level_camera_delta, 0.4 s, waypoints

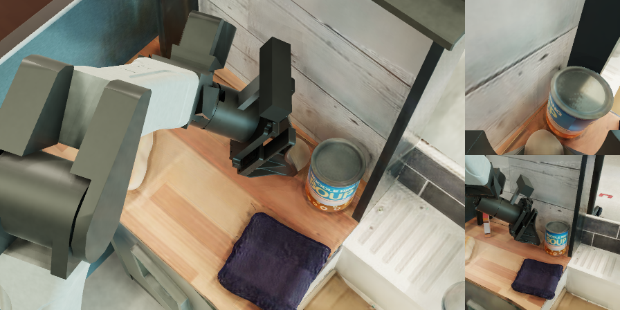R 72 782 390, 85 52 -5, -3 -5 -100, 41. Camera 803, 0 89 45, 100 0 0

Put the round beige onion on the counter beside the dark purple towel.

R483461492503500499459
